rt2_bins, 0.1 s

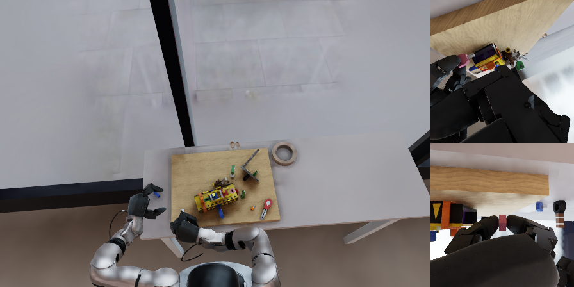R 268 119 63, 85 15 -50, -18 98 -1, 9, tips -10 69 124, -10 86 122, -47 34 57. L 309 189 154, 27 -88 -39, 91 9 41, 54, tips 30 45 122, 32 108 127, 51 33 44. Camera -41 -21 1173, 49 0 -87, -3 -100 -2

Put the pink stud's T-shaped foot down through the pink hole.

0 130 125 137 133 134 123 255 128 128 128 128 128 128 128 128 128 128 128 128 128 128 128 93 128 128 128 128 128 128 128 128 128
